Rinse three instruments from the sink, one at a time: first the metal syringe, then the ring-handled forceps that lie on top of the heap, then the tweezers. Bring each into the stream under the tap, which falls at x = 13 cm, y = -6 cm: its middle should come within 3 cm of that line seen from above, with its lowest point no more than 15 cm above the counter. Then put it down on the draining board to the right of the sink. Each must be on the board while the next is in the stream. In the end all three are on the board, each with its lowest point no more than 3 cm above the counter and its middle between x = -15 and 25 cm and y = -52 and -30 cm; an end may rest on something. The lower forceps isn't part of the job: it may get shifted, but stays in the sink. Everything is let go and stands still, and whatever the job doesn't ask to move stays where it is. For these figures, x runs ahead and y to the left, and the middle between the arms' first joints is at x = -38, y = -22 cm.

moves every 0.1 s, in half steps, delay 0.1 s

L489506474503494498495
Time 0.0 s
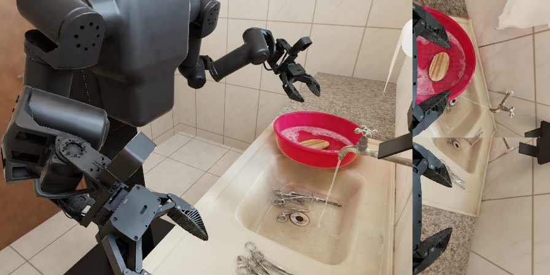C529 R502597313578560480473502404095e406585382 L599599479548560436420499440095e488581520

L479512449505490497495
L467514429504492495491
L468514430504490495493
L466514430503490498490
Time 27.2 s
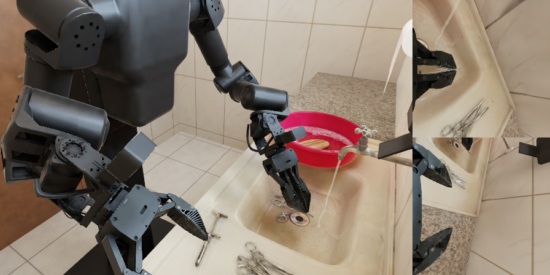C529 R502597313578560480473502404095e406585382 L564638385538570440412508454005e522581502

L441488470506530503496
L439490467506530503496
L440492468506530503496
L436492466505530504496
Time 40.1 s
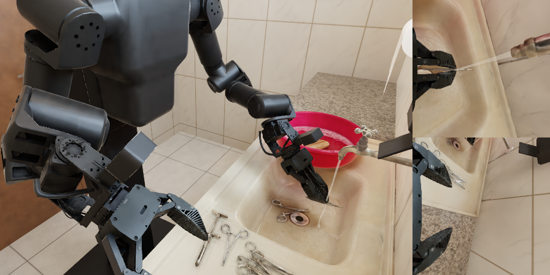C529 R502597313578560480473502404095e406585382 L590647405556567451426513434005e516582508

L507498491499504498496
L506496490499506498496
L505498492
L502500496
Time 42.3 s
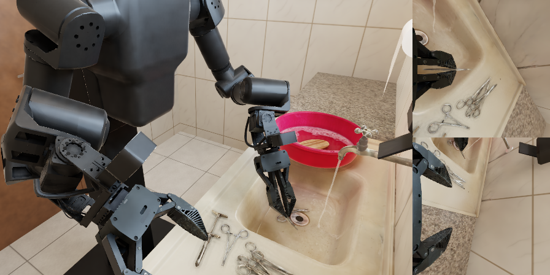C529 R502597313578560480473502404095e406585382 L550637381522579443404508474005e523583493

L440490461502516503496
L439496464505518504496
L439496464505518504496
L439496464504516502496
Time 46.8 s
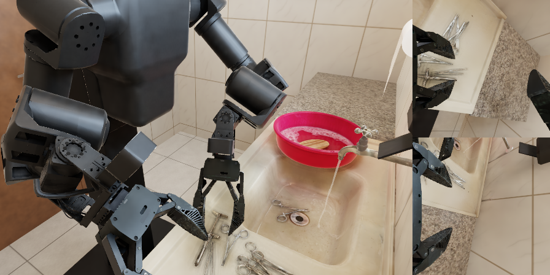C529 R502597313578560480473502404095e406585382 L505625356490582444402500518057e538571462

hold
hold
hold
hold
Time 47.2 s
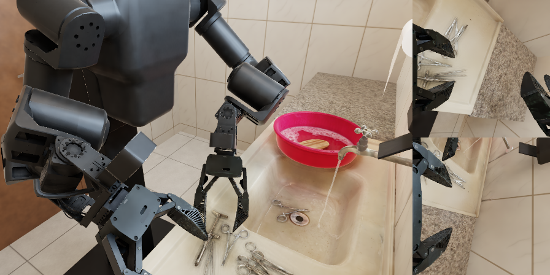C529 R502597313578560480473502404095e406585382 L506624356490582443402501518060e539570462

hold
hold
hold
hold
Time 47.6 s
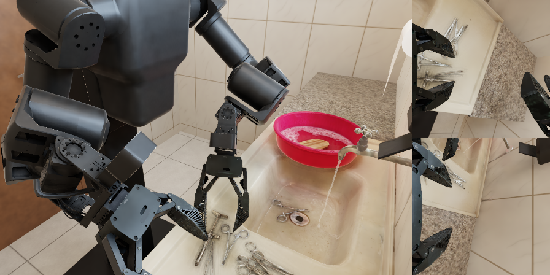C529 R502597313578560480473502404095e406585382 L506624356491582443402501518060e539570462

hold
hold
hold
hold
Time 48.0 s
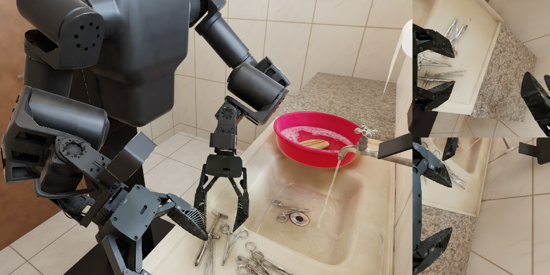C529 R502597313578560480473502404095e406585382 L506624356490582443402501518060e539570462

hold
hold
hold
hold
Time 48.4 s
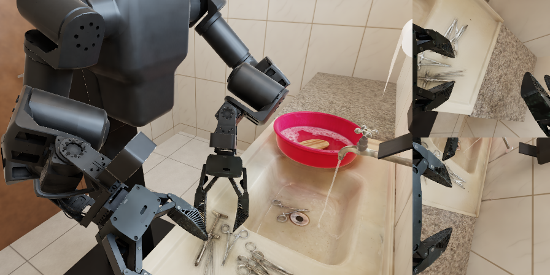C529 R502597313578560480473502404095e406585382 L506624356490582443402501518060e539570462

done
